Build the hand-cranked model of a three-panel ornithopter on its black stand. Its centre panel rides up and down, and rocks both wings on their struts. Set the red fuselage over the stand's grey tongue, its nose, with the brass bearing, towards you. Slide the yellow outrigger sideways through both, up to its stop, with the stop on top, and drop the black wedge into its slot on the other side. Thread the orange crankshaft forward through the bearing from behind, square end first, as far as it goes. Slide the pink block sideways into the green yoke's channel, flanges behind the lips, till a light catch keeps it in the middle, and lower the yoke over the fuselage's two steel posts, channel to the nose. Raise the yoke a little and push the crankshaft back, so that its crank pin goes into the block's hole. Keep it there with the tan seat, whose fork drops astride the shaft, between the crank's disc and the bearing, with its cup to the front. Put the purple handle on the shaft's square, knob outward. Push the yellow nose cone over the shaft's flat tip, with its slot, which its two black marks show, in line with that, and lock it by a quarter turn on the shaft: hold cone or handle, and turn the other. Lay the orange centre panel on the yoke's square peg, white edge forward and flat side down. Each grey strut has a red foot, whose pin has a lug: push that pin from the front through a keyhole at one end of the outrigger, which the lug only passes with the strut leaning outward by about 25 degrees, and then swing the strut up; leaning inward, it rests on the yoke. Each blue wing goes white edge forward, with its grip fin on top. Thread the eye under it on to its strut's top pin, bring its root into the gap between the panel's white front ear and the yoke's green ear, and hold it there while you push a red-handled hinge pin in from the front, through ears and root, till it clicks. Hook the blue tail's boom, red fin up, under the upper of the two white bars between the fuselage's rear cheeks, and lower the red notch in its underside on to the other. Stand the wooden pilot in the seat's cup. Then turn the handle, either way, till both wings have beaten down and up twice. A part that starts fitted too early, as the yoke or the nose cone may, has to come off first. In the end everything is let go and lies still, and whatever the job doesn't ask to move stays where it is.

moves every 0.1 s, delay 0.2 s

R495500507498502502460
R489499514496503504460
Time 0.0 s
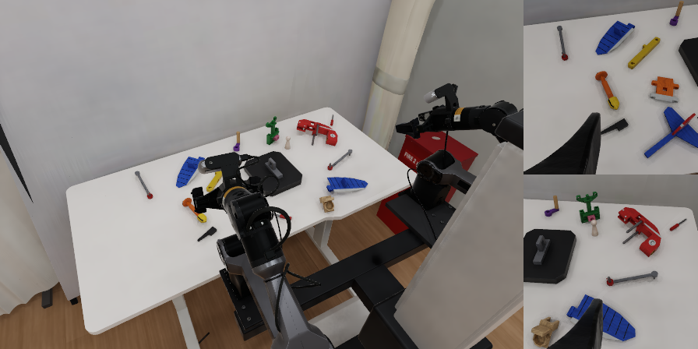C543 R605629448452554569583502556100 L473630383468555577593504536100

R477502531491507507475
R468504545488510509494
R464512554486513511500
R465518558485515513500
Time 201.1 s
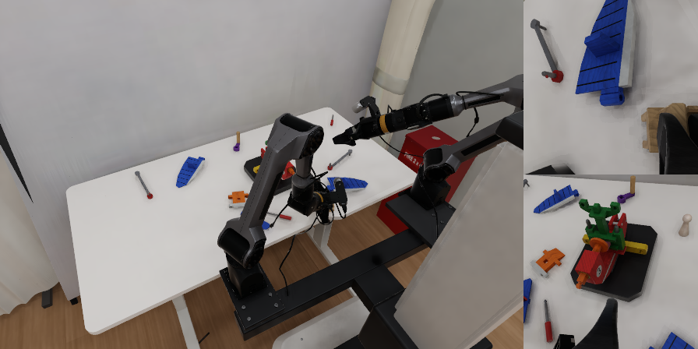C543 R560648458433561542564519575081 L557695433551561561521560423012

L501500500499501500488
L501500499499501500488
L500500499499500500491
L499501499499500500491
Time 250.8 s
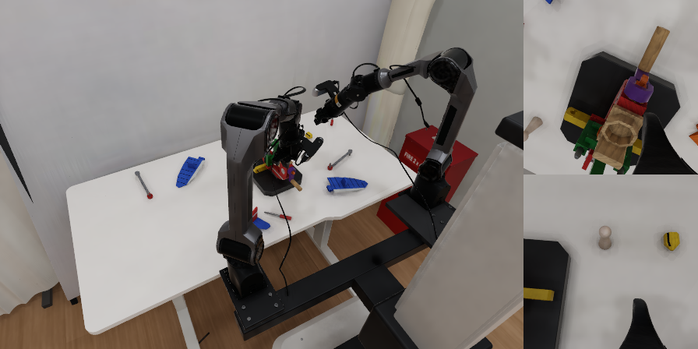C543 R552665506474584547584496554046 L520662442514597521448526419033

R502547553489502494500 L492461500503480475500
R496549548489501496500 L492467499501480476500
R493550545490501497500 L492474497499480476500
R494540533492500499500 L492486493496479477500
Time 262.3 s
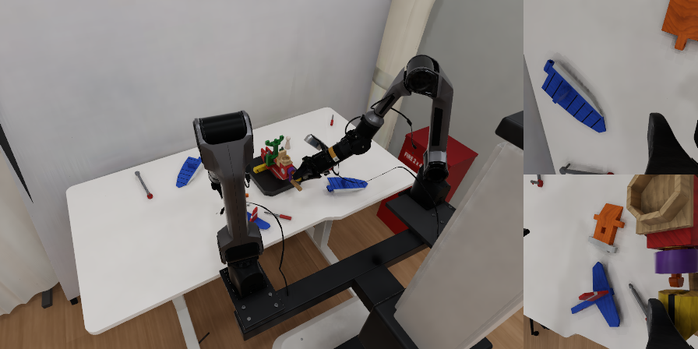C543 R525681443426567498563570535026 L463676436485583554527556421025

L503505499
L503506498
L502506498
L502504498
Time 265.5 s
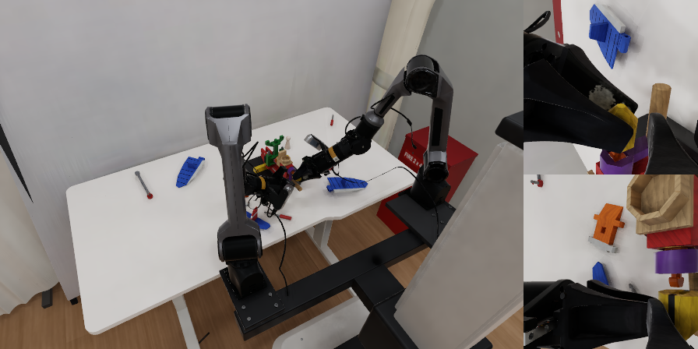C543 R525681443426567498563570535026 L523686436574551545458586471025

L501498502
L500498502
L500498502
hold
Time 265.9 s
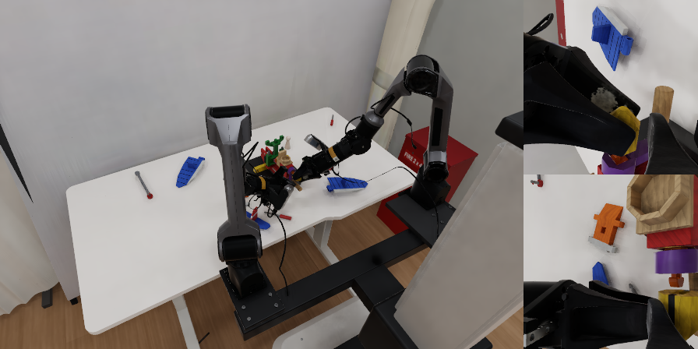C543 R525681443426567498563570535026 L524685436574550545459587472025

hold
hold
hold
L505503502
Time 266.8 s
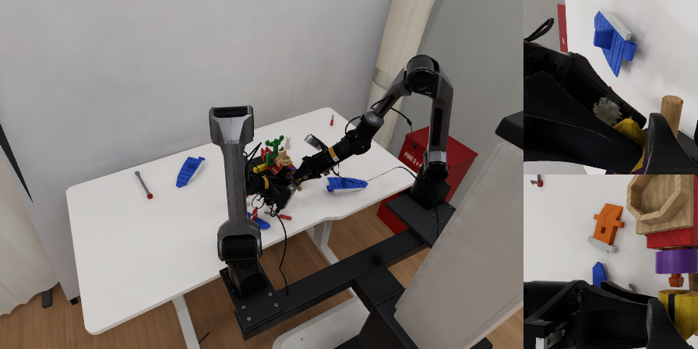C543 R525681443426567498563570535026 L528687438576549543459587472025

L505504504
L503502503
L502501502
L502500502
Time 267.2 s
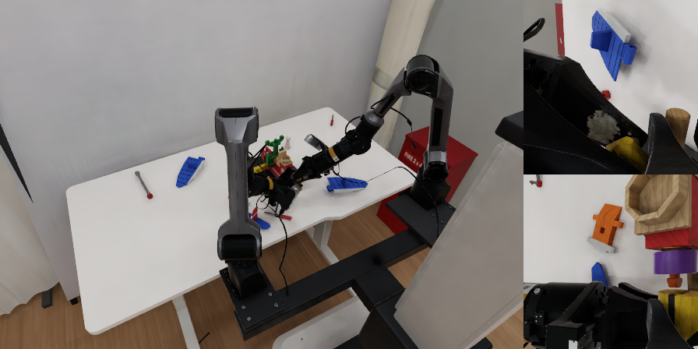C543 R525681443426567498563570535026 L530689439575550543459587471025

L502500502501500502482
L502500501501500502482
L500501501501500502493
L499501500501500502493
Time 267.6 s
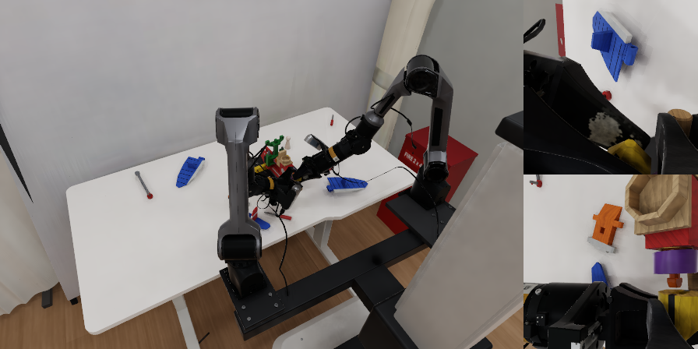C543 R525681443426567498563570535026 L531689439575550543459587472014

L499501500500500501493
hold
hold
hold
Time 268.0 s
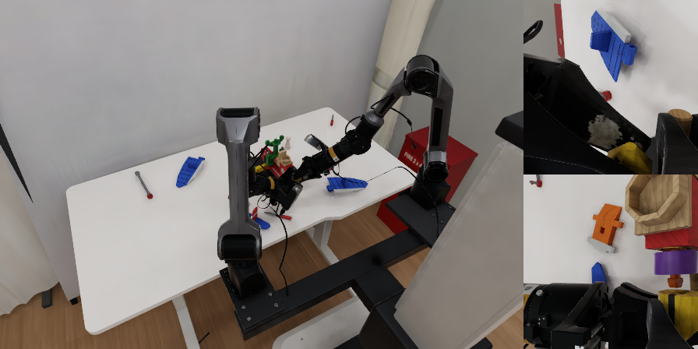C543 R525681443426567498563570535026 L531690439575550543458586473014

hold
R499499499498499501490
R498497499497498501490
R498498500497498501490
hold
R500500502
R501500502
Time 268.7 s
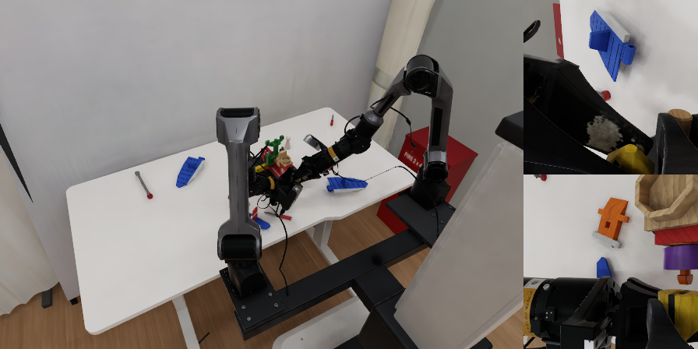C543 R524681442425566494561571534026 L531690439575550543458586472014

R501500504
R500500504
R499500504
R499500503
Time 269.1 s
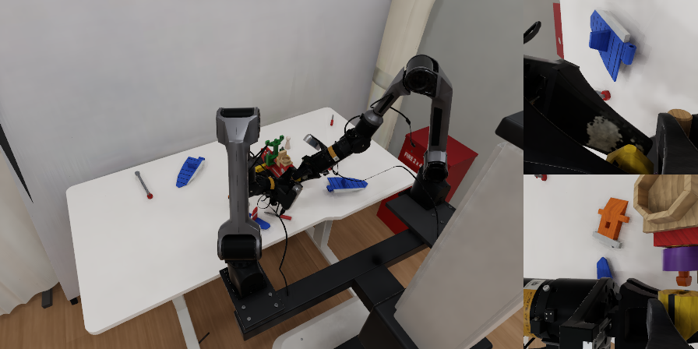C543 R525681442425566494561571534026 L531690439575550543458586472014

R499500503
R499500503
R499500503
R500500503
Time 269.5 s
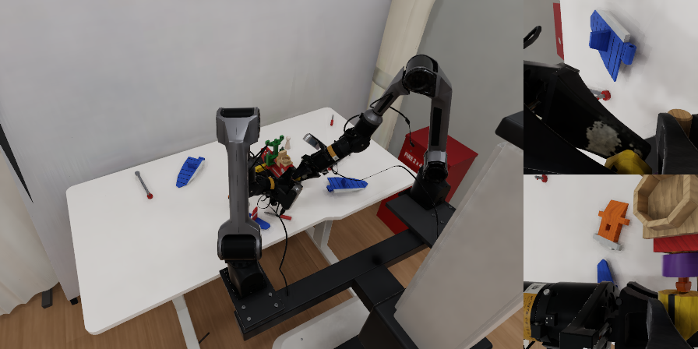C543 R524681443425566494561572534026 L531690439575550543458586472014

R498500506
R496500508
R495500510
R496499510
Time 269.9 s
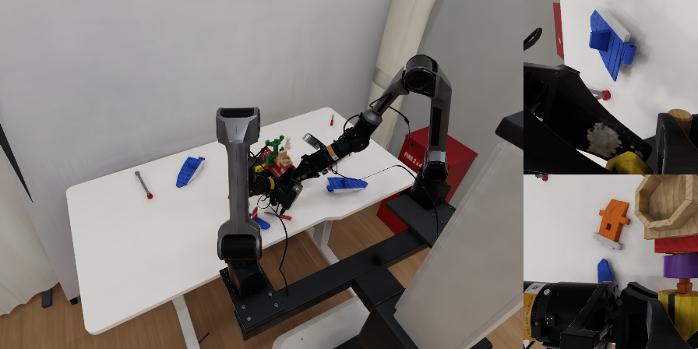C543 R524681443425566493561572535026 L531690440575550543458586472014

R496499510
R496499510
R496499510501503500490
R496499510501503500490
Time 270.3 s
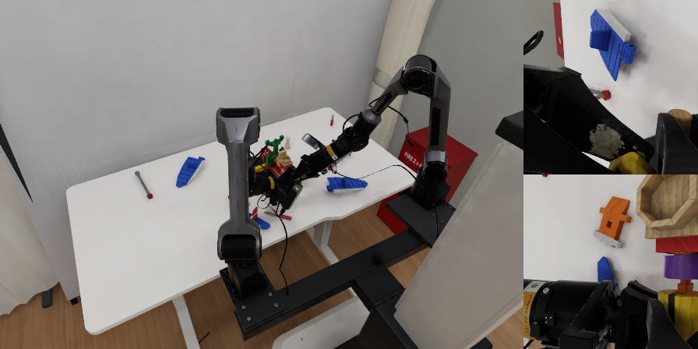C543 R524681443426566492560572535026 L531690440575550543458586472014

R496499510501503500490
R497499510501503500490
R497499510501503500490
R496499510501503500490
R496499510501503500490
R497499509501503500490
R497499509501503500490
R497499509501503500490
R497499509501503500490
R499499505
R501499501
R501499501
R503500499
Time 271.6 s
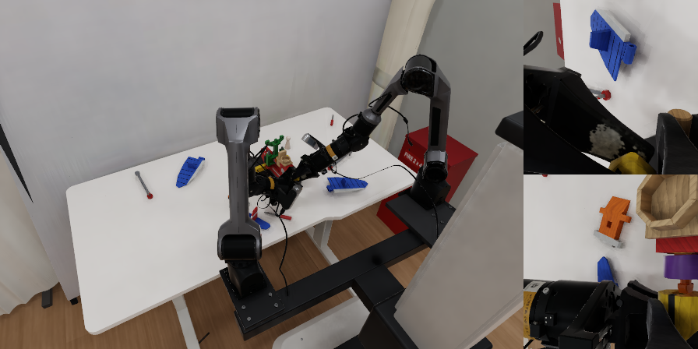C543 R524681443426566492560572535026 L531690439575550543458586473014

R505499496
R505499496
R506500494
R507500492
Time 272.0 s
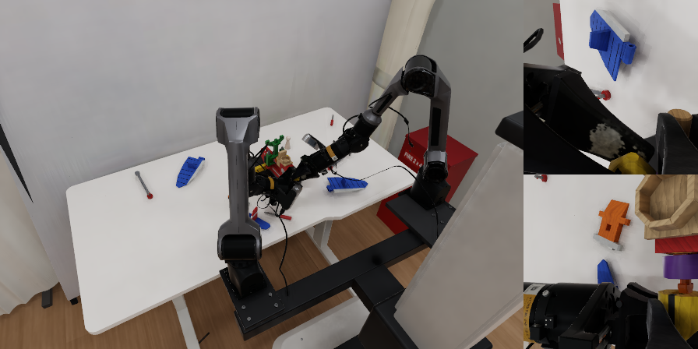C543 R524681443425566495561572534026 L530690439575550543458586473014

R507500494
R506499495
R505499498
R504499499
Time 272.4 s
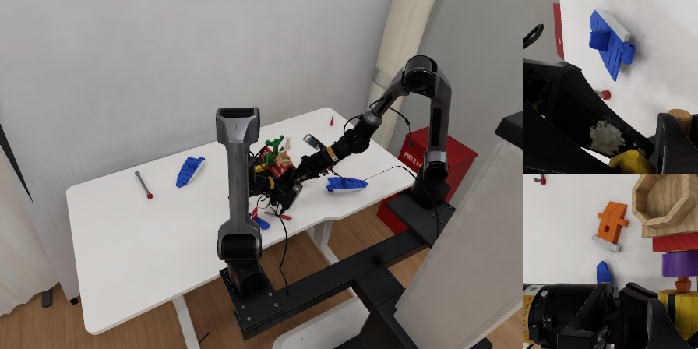C543 R524681443425566496562571533026 L531690439575550543458586472014

R504499499
R504499498
R503499497
R503499497
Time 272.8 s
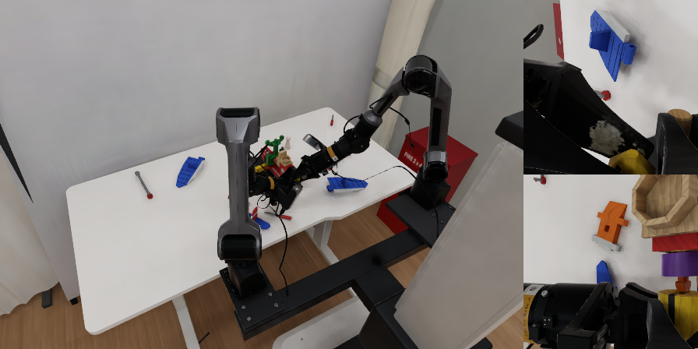C543 R524681443425566495562571534026 L531690439575550543458586472014

R503499497
R503499497
R503499497
R503500497
R503501498
R502501499
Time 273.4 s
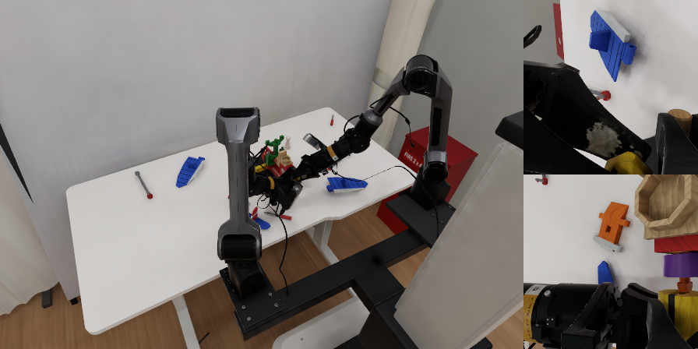C543 R524680443425566495561572534026 L531690439575550543458586472014

R502501499
hold
hold
hold
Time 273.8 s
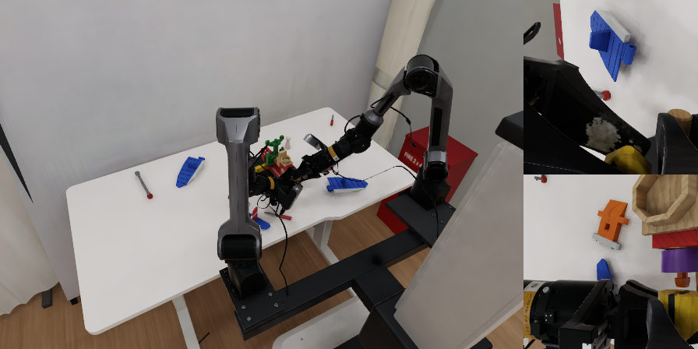C543 R525681442426567495561571534026 L531690439575550543458586472014

hold
R500500501
R500500502
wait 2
R500500502
R499500502
R499500502
R498500502
R497500503
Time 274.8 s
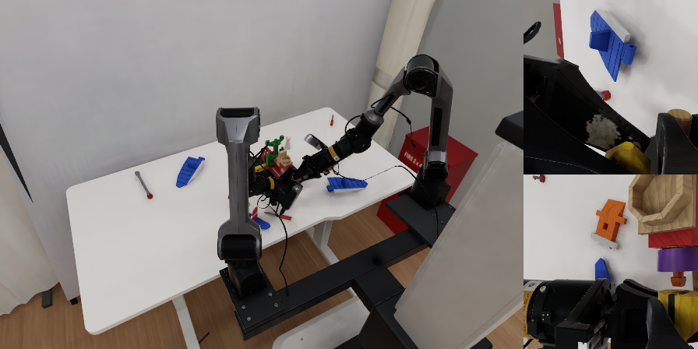C543 R525681443426567495562571534026 L531690439575550543458586472014

R497500503
R496500503
R496499503
R494499505
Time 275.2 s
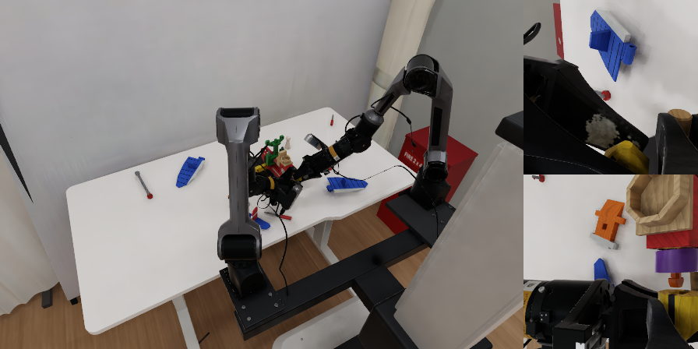C543 R525681443426567495562571534026 L531690439575550543458586472014

R492499508
R491500509
R493501508
R494500508
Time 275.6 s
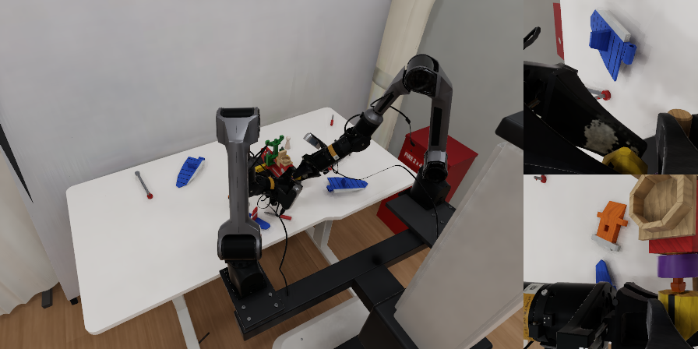C543 R525681444426567494561571535026 L531690439575550543458586472014

R496501506
R496500505
R496500505
R496500506
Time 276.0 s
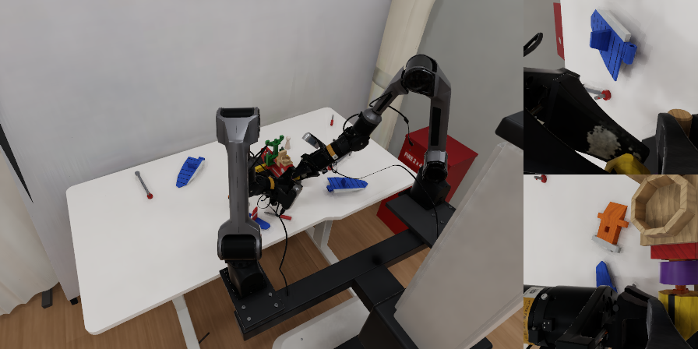C543 R524681444426566494561571535026 L531690440575550543458586472014

R497500504
R498499504
R498499503
R498499503
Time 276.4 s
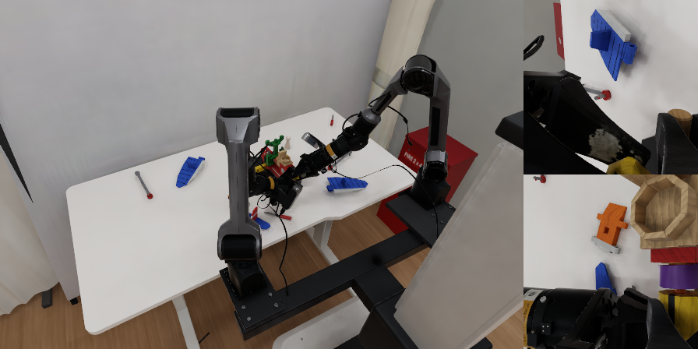C543 R524681445426567494561571535026 L531690440575550543458586472014

R499500502
R499500502
hold
hold
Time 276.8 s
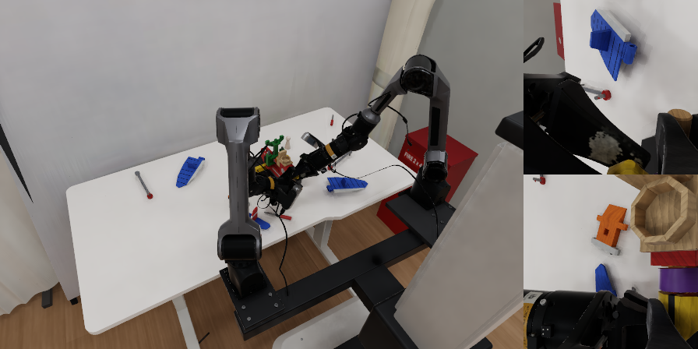C543 R523681445426567494561571535026 L531690440575550543458586472014

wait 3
L497500499500500500508
L494500498
L488499494
L483498492
